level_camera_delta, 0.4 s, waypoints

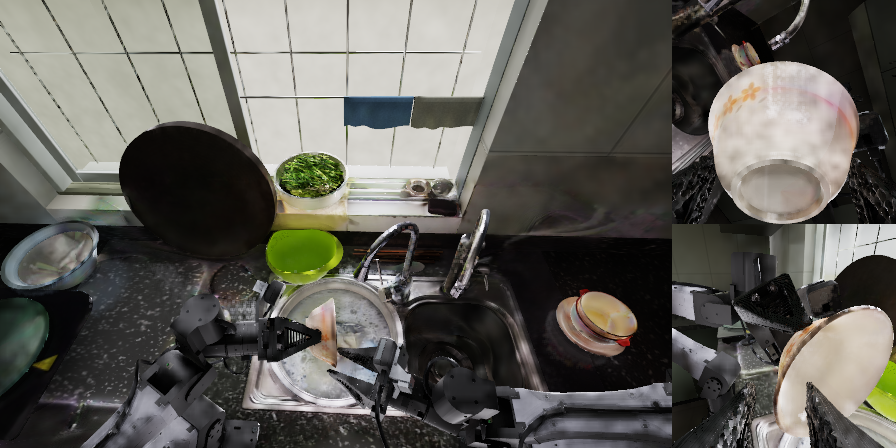R -5 550 187, -92 -5 38, 38 2 93, 36. L -49 557 237, 100 6 7, 8 -90 -43, 91. Camera 832, -1 74 67, 100 2 0

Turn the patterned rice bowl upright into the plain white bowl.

R488486503500498506500 L500489499504500497459
